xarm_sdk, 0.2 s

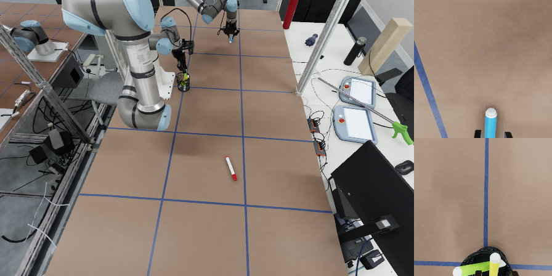R 223 -32 168, 20 9 -98, 0 -100 -10, 36. L 523 569 51, 7 33 -94, -98 19 0, 31. Camera 420 -1129 1010, -3 57 -82, 100 6 1
right.set_servo_cartesian([222.8, -31.9, 168.0, -174.4, -11.3, -1.2])
right.set_gripper_position(351)
left.set_servo_cartesian([523.3, 568.7, 51.4, -179.8, 19.6, -100.7])
left.set_gripper_position(297)

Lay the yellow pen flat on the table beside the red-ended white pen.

right.set_servo_cartesian([227.1, -31.1, 144.2, -174.6, -11.3, -1.2])
right.set_gripper_position(347)
left.set_servo_cartesian([523.3, 568.5, 51.6, -179.8, 19.6, -100.7])
left.set_gripper_position(294)
